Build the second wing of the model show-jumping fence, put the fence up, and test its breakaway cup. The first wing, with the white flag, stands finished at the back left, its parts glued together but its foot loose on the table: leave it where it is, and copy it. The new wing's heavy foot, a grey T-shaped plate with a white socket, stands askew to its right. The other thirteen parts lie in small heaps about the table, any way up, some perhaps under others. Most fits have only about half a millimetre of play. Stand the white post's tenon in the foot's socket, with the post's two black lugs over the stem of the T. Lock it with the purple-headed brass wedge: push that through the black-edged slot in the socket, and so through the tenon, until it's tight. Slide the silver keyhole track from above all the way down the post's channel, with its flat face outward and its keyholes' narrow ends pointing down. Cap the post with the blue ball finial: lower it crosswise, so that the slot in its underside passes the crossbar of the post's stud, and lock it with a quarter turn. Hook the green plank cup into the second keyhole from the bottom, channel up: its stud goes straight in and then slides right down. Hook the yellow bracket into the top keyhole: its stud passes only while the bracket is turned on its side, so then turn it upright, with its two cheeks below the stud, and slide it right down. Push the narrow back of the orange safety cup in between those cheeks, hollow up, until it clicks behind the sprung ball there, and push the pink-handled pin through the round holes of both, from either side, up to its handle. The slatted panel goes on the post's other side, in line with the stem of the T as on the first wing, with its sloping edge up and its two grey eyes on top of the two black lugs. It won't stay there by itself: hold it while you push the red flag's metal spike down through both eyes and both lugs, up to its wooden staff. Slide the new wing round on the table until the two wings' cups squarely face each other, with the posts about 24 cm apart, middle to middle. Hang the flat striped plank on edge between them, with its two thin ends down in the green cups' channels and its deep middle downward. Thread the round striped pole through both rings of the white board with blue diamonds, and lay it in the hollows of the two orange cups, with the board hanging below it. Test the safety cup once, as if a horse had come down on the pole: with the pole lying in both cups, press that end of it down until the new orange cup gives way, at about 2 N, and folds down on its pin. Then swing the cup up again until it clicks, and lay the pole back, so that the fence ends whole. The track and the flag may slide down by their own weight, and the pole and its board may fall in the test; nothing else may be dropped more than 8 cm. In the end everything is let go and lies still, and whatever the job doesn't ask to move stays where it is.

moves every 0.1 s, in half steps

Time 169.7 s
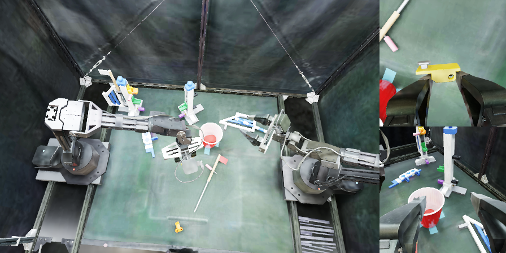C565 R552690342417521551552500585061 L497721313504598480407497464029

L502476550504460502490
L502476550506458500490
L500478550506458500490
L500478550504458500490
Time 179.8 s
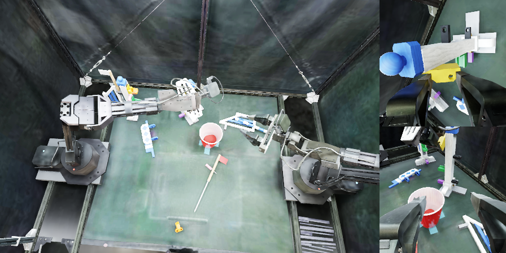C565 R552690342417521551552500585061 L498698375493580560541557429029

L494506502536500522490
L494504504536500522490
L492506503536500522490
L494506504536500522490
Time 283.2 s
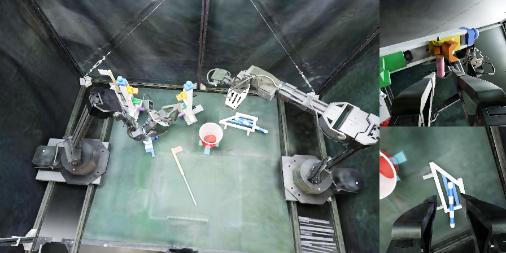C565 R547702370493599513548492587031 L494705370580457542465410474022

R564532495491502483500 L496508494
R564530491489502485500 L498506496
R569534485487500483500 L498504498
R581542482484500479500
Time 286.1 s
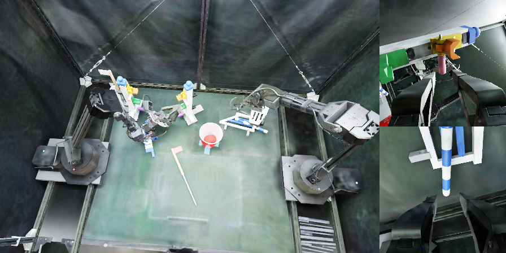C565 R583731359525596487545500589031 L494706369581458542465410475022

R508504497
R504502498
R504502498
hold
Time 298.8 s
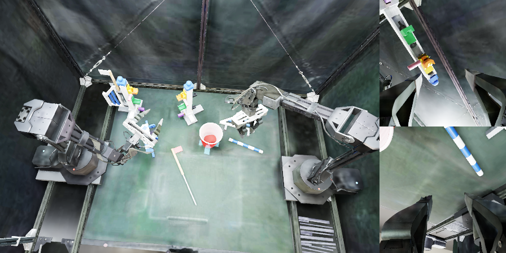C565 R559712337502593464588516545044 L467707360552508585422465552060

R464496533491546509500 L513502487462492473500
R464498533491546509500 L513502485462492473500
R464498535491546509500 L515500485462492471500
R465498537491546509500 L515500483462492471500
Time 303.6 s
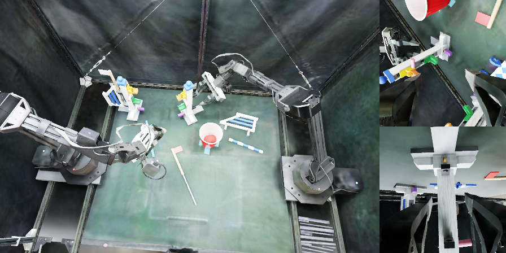C565 R509724384435570470544501410044 L476694329554567550445574460060

R471516490 L500464450457486483500
R489512491 L500462446455488483500
R496512494 L498462444455490485500
R498512494 L496460440455490485500
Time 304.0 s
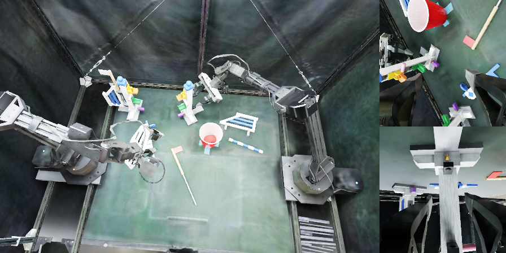C565 R507724383436570469544501410044 L475688320557574537456565438060

R498508494 L498458438453492485500
R498504496 L495460434453494487500
R498506494 L495456434453494487500
R498502496 L495456430453496489500
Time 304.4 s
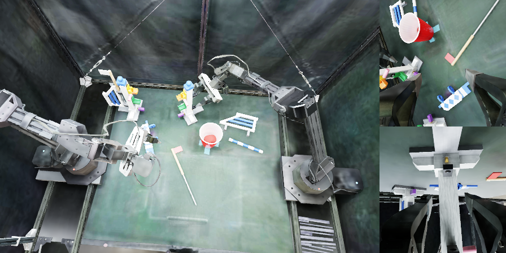C565 R506725383436570469544500410044 L474682309560578519463548420060

R498502496 L495454428451498489500
L493456428451500489500
L491458426451500489500
L493466424451500491500
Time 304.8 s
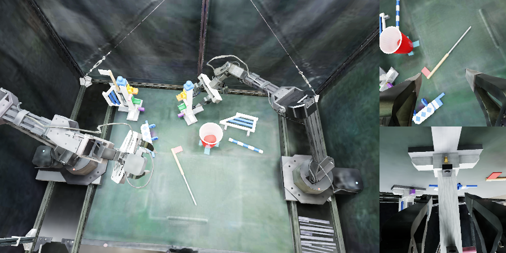C565 R506725383436570469544500410044 L472677297563577498467525409060

L495478424451502491500
L501512436461502493500
L504546450470500494500
L505564462478500498500
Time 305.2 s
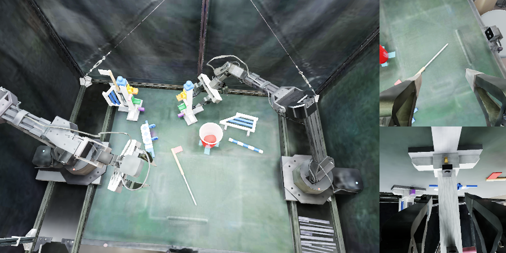C565 R506725383436570468544500410044 L472679287567572482468506405060

L502574478486502499500
L501580488494502500500
L500576494
L498564496498502502500
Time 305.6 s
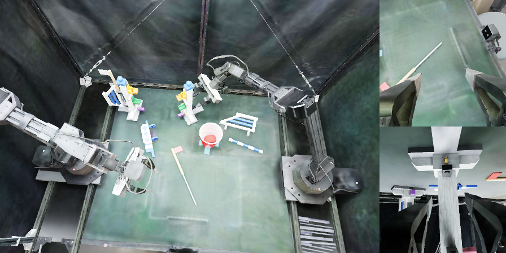C565 R506725383436570468544500410044 L472690285567571479468501405060

L498546498
L496540500
L498536502
L498534502
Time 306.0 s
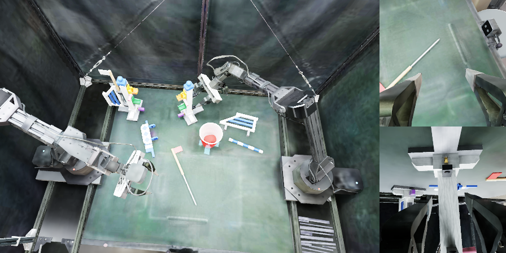C565 R506725383436570468544500410044 L472696284566571477467501406060

L496528504
L496528504
L496526502
L498526502
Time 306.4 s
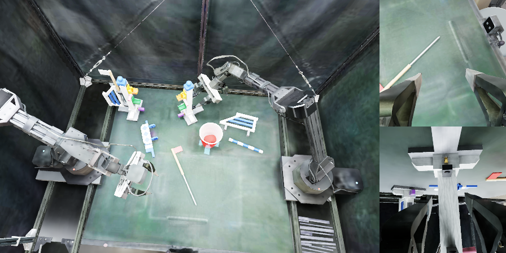C565 R506725383436570468544500410044 L471699285566571477467501406060

L496526502
L498520504
L498514502
L498510500
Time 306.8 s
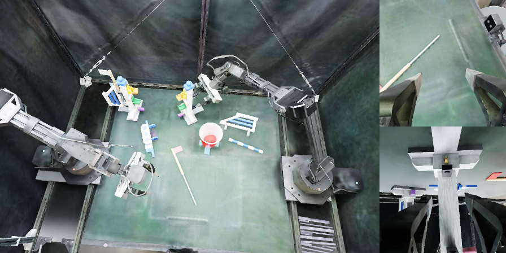C565 R506725383436570468544500410044 L471700285566571478467501406060

L498510500
L498510500
L500510502
L500506502
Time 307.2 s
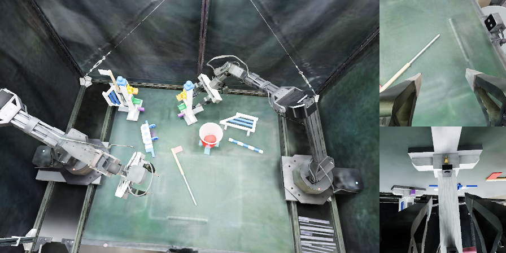C565 R506725383436570468544500410044 L471701285566571478467501406060

L500506500
L500502502
hold
hold
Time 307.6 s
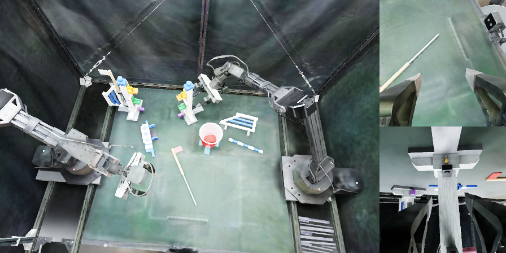C565 R506725383436570468544500410044 L471702285566572477467501406060

hold
R494506496
R487516493500500502500
R479528487
R475536482
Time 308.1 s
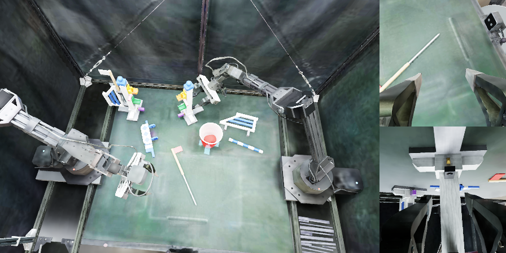C565 R504728382435570469544501410044 L471702285566572477467501406060

R473538480
R471538480
R475530484
R479522489
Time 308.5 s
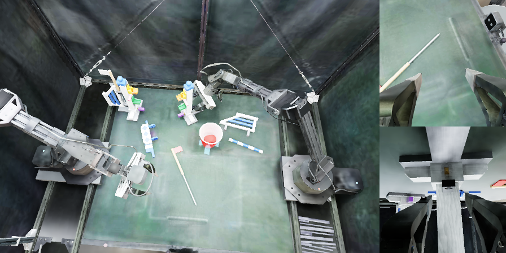C565 R500734379436570469544500410044 L471702285566572477467501406060

R486512495
R490508497
R494506496
R496504498
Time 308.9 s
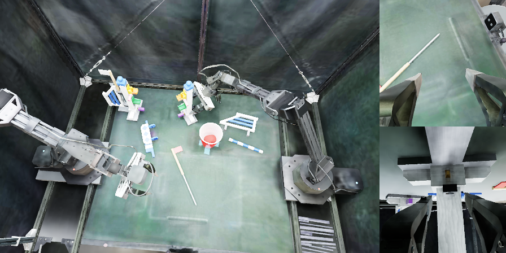C565 R499735379436570469544500410044 L471702285566572477467501406060

R498502498500498502460
R496500500500498502460
R498502500500500500469
R498502500500500500471
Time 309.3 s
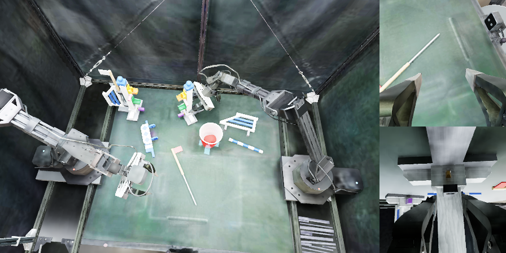C565 R498735379435570469544501410030 L471702285566572477467501406060

R498502500500500500471
R498500500500500500471
R496502496500504500490
R494500496500510500490
R490500497500520500490
R487500489500528500490
R485502487500534500490
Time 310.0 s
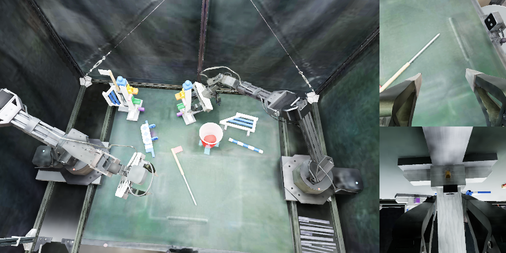C565 R497735380432569477533501406030 L471702285566572477467501406060

R483500483500534500490
R480502479498532498490
R482502477498532498490
R482500475498532500490
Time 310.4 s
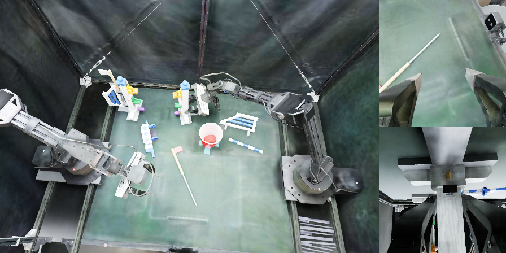C565 R494735379428569492512501401030 L471702285566572478467501406060

R482500473500530500490
R488502477500518498490
R488502475498518498490
R486502473498524498490
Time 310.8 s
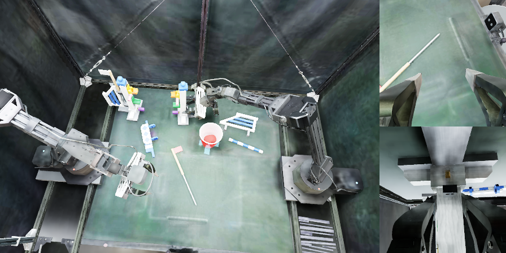C565 R492735379428569503496501400030 L471702285566572478467501406060

R490502477500518500490
R492502474498512498490
R492500474498510498490
R492500474498510498490
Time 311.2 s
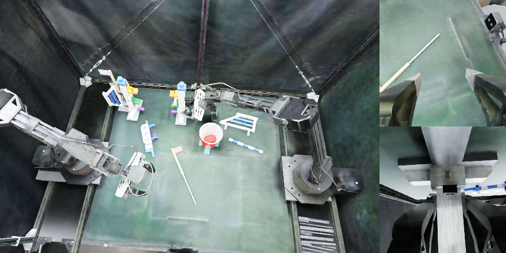C565 R491735379429569511486501401030 L471702285566572478467501406060

R494502474500506498490
R496504476
R498500476
R498502474
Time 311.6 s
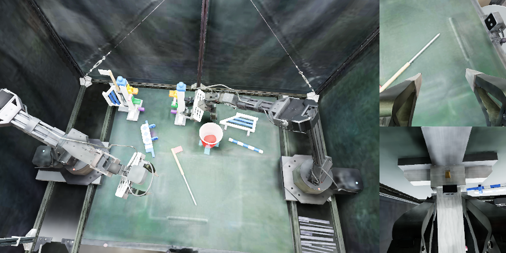C565 R491735379429569513483501402030 L471702285566572478467501406060

R498502476
R498500476
R498500478
R497500480
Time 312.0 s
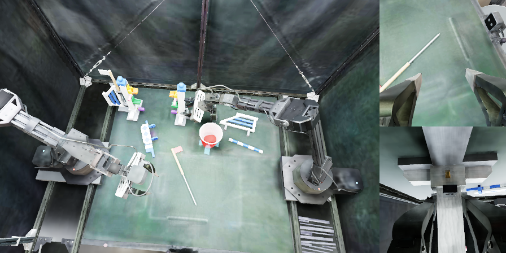C565 R491735378429570514482501402030 L471702285566572478467501406060

R495502480
R495502484
R495500486
R495502488
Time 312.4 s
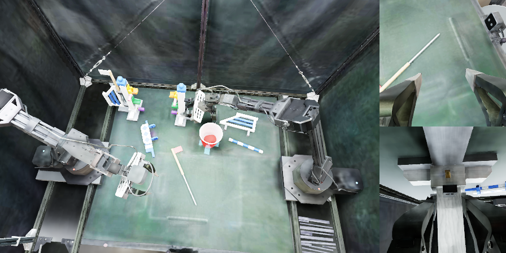C565 R491735377430570513482501402030 L471702285566572478467501406060

R495500490
R495500492
R496500494
R496500494
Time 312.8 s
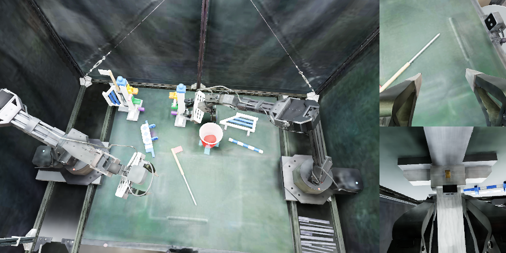C565 R491735376430570512483501401030 L471702285566572478467501406060

R498502496
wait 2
R500500504
R500504502
R500502504
hold
R500502502498500500519
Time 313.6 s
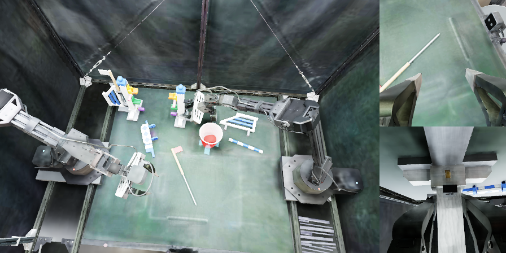C565 R490735376429570512484501401031 L471702285566572478467501406060

R500502502500500500519
R500500504500500500516
R507500518
R507500518
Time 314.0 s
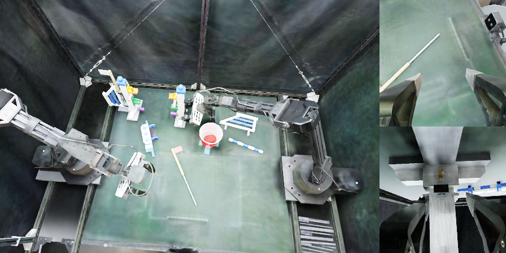C565 R489735373429570510486500401048 L471702285566572478467501406060

R505498518
R507500518
R511494515
R517490513
R527480510
R537468509
R543458511
R541452509
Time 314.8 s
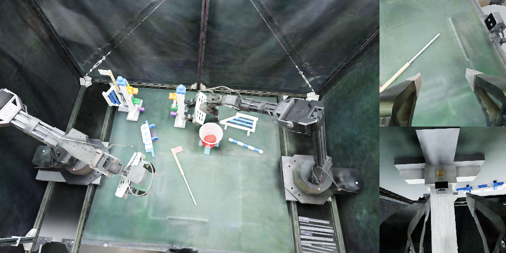C565 R493733373430571510486499401048 L471702285566572478467501406060

R555438506502502500500
R569424505500500496500
R585440510497498488473
R597464515495498480473
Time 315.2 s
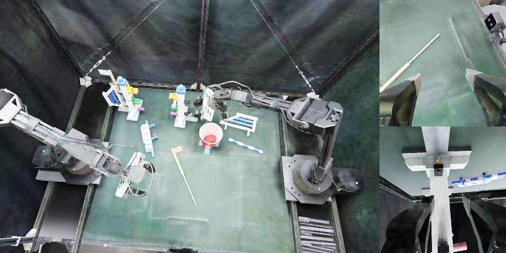C565 R503723371433574506489498401031 L471702285566572478467501406060

R604486519494498474484
R604492519494500472500
R603494517496500472500
R603500517496502472500
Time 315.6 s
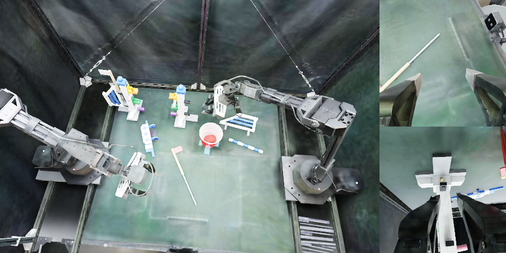C565 R518723372445584501491495401022 L471702285566572478467501406060

R605500517496504472500
R606500519496506470500
R606500519496508470500
R603500517496510470500
